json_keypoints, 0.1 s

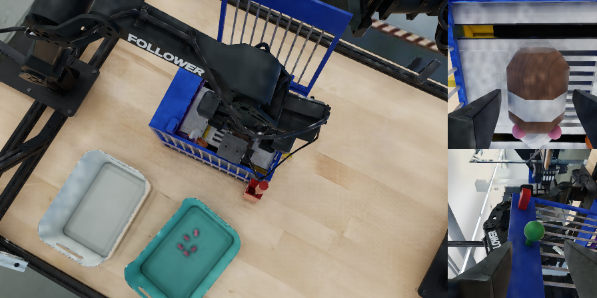R 247 12 296, -46 89 -1, 3 0 -100, 39. L 62 42 88, 1 -1 -100, -3 100 -1, 58. Camera -119 -3 732, 20 10 -97, 45 -89 0
{"right": {"points": [301.8, -94.5, 297.1, 246.3, 12.3, 325.4, 247.9, 12.4, 266.4]}, "left": {"points": [61.0, 43.7, 207.6, 61.0, 81.1, 87.0, 63.0, 2.8, 88.2]}}

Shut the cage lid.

{"right": {"points": [301.8, -94.5, 297.0, 246.4, 12.3, 325.7, 248.0, 12.4, 265.8]}, "left": {"points": [61.2, 43.0, 219.3, 61.1, 80.7, 98.7, 63.2, 1.8, 99.9]}}
